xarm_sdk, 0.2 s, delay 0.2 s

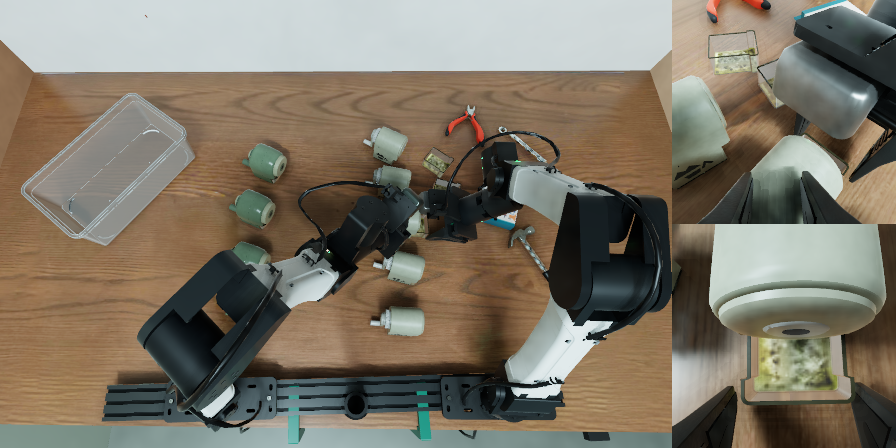R 340 -163 22, -1 61 -79, 100 -1 -1, 56. L 339 -91 89, 57 -64 -52, -75 -66 0, 25. Camera 57 31 795, 35 1 -94, 0 -100 -1
right.set_servo_cartesian([340.1, -163.0, 22.2, -179.2, -37.6, 89.1])
right.set_gripper_position(518)
left.set_servo_cartesian([338.6, -91.5, 89.3, 180.0, -58.6, -48.5])
left.set_gripper_position(225)

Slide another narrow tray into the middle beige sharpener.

right.set_servo_cartesian([334.6, -177.9, 10.2, -177.5, -41.3, 86.6])
right.set_gripper_position(507)
left.set_servo_cartesian([327.9, -81.5, 63.0, 179.3, -54.1, -47.9])
left.set_gripper_position(226)
